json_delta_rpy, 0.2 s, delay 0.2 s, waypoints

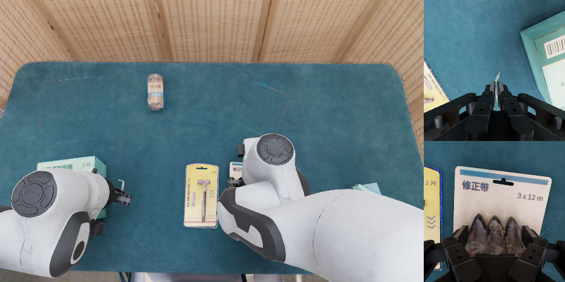R 440 -107 47, 0 2 -100, 16 -99 -2, 72. L 377 249 125, 21 -4 -98, 21 98 0, 4. Camera 245 -13 876, 37 3 -93, 9 -100 0

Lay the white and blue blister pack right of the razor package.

{"right": {"position": {"x": -5.6, "y": -4.5, "z": -30.0}, "rotation": {"roll": -0.9, "pitch": -0.3, "yaw": 1.1}, "grip": 0.38}, "left": {"position": {"x": -0.5, "y": -0.8, "z": -0.3}, "rotation": {"roll": 0.0, "pitch": 0.0, "yaw": 0.2}, "grip": 0.00}}
